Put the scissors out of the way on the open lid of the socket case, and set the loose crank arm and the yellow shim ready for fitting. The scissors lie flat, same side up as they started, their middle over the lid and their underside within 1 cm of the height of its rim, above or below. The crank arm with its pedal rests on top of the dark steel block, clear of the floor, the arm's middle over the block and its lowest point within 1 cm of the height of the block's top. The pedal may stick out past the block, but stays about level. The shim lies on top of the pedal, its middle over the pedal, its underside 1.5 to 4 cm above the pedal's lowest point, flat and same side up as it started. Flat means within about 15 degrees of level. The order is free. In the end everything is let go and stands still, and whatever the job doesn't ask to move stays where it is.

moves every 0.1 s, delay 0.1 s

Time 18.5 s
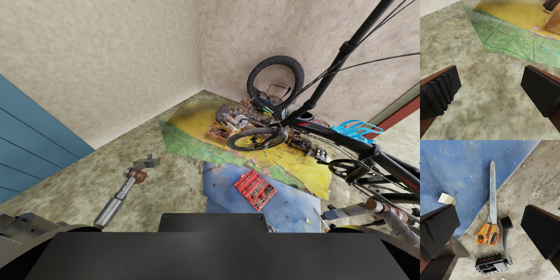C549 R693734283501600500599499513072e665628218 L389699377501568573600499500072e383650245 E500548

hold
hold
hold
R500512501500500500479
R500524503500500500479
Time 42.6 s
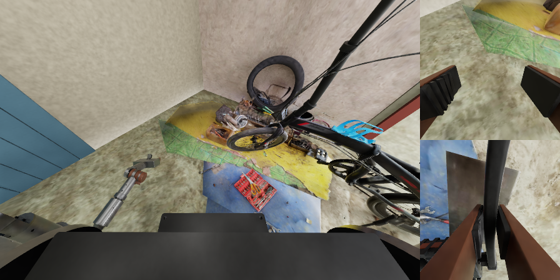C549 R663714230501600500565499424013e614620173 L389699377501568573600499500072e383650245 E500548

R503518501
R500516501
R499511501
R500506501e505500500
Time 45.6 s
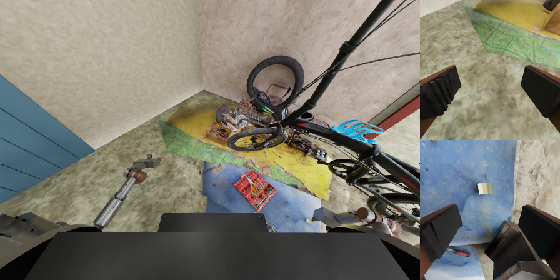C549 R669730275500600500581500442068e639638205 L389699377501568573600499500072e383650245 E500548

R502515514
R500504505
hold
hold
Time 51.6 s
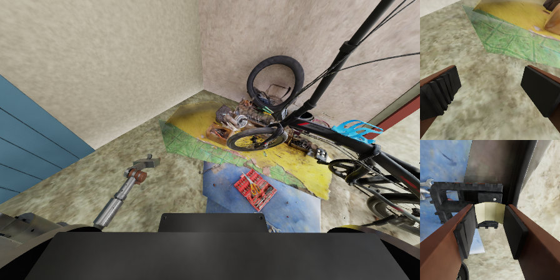C549 R645711226501600500575499434030e604609166 L389699377501568573600499500072e383650245 E500548

R499511500e493509507
R499507500e493508506
R500504500
hold
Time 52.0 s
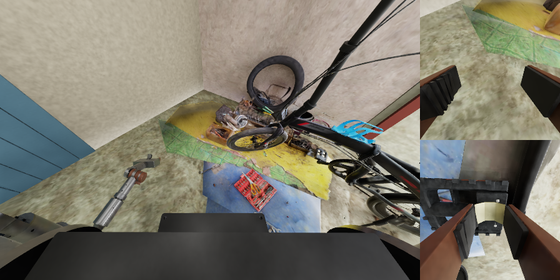C549 R644715226501600500575499434030e602612167 L389699377501568573600499500072e383650245 E500548

hold
hold
R500500501500500500516
R500500500500500500516
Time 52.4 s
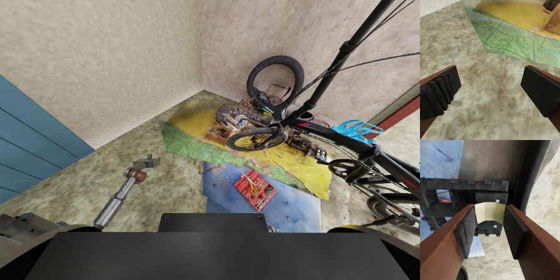C549 R644715226501600500575499434035e602612168 L389699377501568573600499500072e383650245 E500548

R500500500500500500506
hold
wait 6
R500486500
R500471500
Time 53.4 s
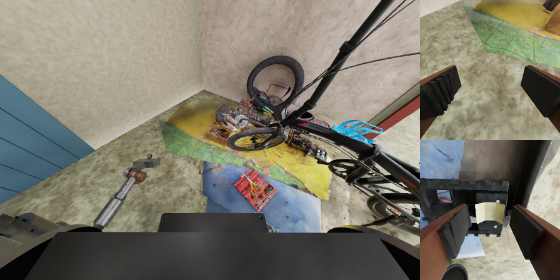C549 R644714226501600500575500434045e601612167 L389699377501568573600499500072e383650245 E500548

R501467499
R501470499
R501483499
R500496502
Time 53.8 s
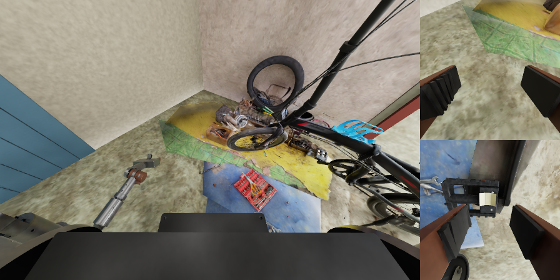C549 R644702225500600499576499435045e598610166 L389699377501568573600499500072e383650245 E500548

R500501502e511494494
Re518490489
Re511494494
Re506498497
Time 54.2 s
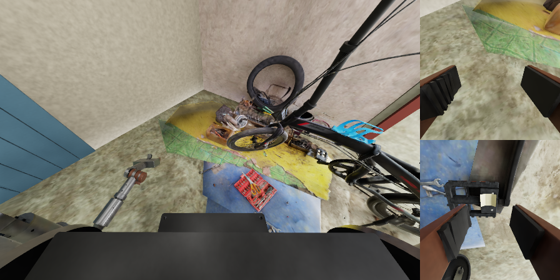C549 R644701225501600500575499434045e594612169 L389699377501568573600499500072e383650245 E500548

Re508496496
Re509496495
Re508497496
Re507497497
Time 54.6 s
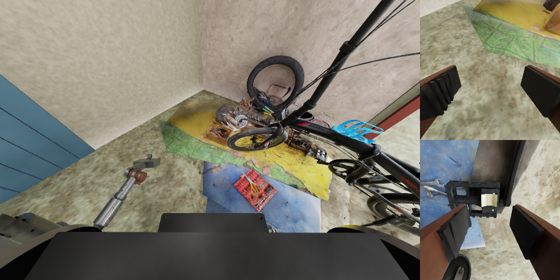C549 R644702226501600500575499434045e594612169 L389699377501568573600499500072e383650245 E500548

Re507498497
Re506498497
Re506498497
Re506498497
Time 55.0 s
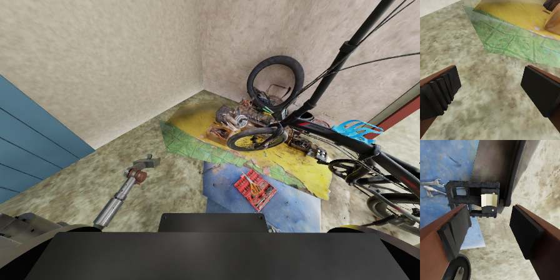C549 R644702226501600500575499434045e594612169 L389699377501568573600499500072e383650245 E500548

Re506498497
Re506498497
Re506498497
Re506498497
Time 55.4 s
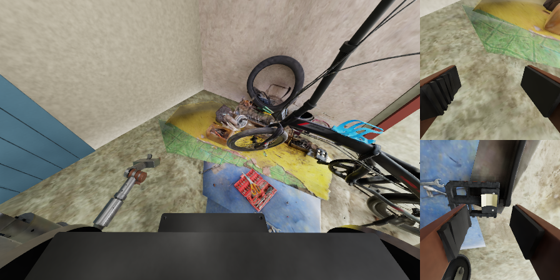C549 R644702226501600500575499434045e594612169 L389699377501568573600499500072e383650245 E500548

Re506498497
Re506498497
Re506498497
Re506498497
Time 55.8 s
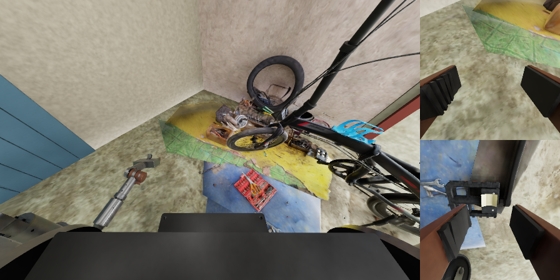C549 R644702226501600500575499434045e594612169 L389699377501568573600499500072e383650245 E500548

done
